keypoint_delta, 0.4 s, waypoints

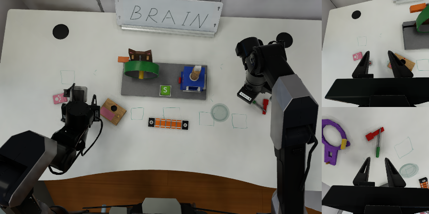R 298 904 196, 20 97 -16, -64 1 -77, 44. L -238 864 178, -7 65 76, 99 15 -4, 55. Camera 951, 0 99 17, 100 0 0

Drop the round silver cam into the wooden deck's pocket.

R500500500503500503497500497 L489535472438502509436490464
